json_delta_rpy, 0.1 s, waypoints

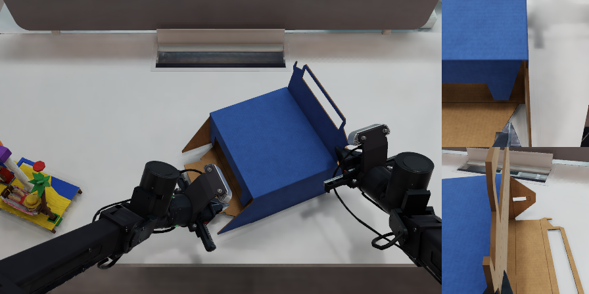R 435 -223 158, 84 40 -38, 40 -91 -8, 2. L 335 13 112, 34 -74 -58, -91 -41 -1, 0. Camera -3 10 867, 53 1 -85, 1 -100 -1

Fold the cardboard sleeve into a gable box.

{"right": {"position": {"x": -1.4, "y": 2.5, "z": -1.1}, "rotation": {"roll": 0.2, "pitch": 0.5, "yaw": 0.9}, "grip": 0.00}, "left": {"position": {"x": -26.2, "y": -5.9, "z": -3.0}, "rotation": {"roll": 0.2, "pitch": 0.6, "yaw": -0.2}}}
